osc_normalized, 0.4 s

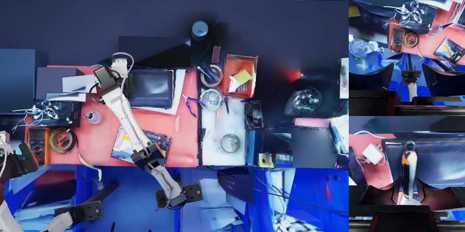R 499 -77 98, 37 -10 -92, -21 -98 2, 48. L 280 275 306, 47 1 -88, 2 -100 0, 87. Camera 269 -254 1273, 7 -1 -100, -18 -98 0

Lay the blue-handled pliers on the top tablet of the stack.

[-0.173, -0.256, 0.268, -0.009, -0.050, 0.123, -0.09, 0.000, 0.000, 0.000, 0.000, 0.000, 0.000, -1.00]
